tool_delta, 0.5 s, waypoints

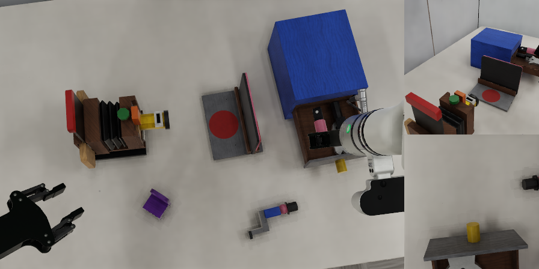R 203 800 205, -9 97 21, -99 -6 -14, 17. L -196 710 88, 63 58 51, 63 0 -78, 38. Camera 921, 0 97 26, 100 0 0

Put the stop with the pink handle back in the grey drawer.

R501493506504497493485 L500500500500500500501
